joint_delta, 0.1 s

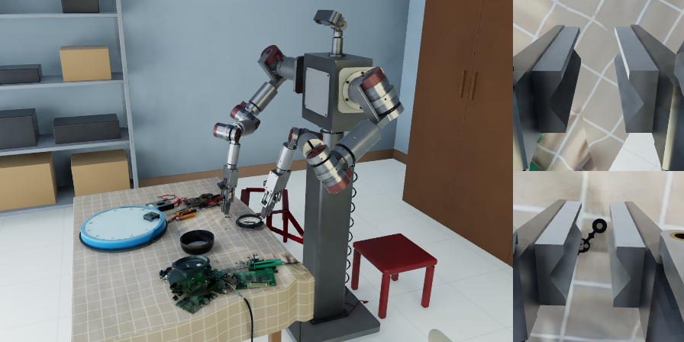R joints 138 -88 -124 -58 24 88 37, 378 -159 36, 17 3 -99, 11 -99 -1, 14. L joints 33 64 0 -115 -41 72 -48, 302 153 147, 18 -28 -94, -87 -50 -1, 17. Camera 895 1676 916, -32 -88 -34, -94 34 0

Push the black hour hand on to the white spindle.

R501502501508503495498499 L500500500500500500500501
